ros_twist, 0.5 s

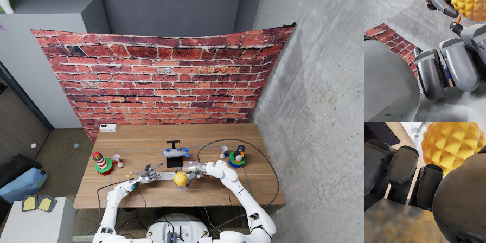R 433 -50 188, -13 16 -98, -79 -61 1, 92, tips -81 -111 227, -77 -227 226, -30 -140 134, -6 -137 140, 10 -146 127. L 496 130 226, -12 -63 77, 36 -75 -55, 85, tips -72 123 218, -74 225 217, -28 154 120, -7 157 116, 12 162 110. Camera -71 -41 1339, 65 0 -76, -2 -100 -1

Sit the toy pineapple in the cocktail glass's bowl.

right_twist: {linear: {x: 0.013, y: -0.042, z: 0.114}, angular: {x: 0.02, y: -0.01, z: 0.00}}
right_gripper: {position: 0.095}
right_thumb: {thumb_x: 0.000, thumb_y: 0.000, thumb_z: 0.000}
right_index: {index_x: 0.000, index_y: 0.000, index_z: 0.000}
right_middle: {middle_x: 0.000, middle_y: 0.000, middle_z: 0.000}
right_ring: {ring_x: 0.000, ring_y: 0.000, ring_z: 0.000}
right_little: {little_x: 0.000, little_y: 0.000, little_z: 0.000}
left_twist: {linear: {x: -0.003, y: 0.048, z: 0.049}, angular: {x: 0.00, y: -0.01, z: 0.00}}
left_gripper: {position: 0.095}
left_thumb: {thumb_x: -0.003, thumb_y: -0.007, thumb_z: -0.002}
left_index: {index_x: -0.004, index_y: 0.009, index_z: -0.003}
left_middle: {middle_x: 0.000, middle_y: 0.000, middle_z: 0.000}
left_ring: {ring_x: 0.000, ring_y: 0.000, ring_z: 0.000}
left_little: {little_x: 0.000, little_y: 0.000, little_z: 0.000}
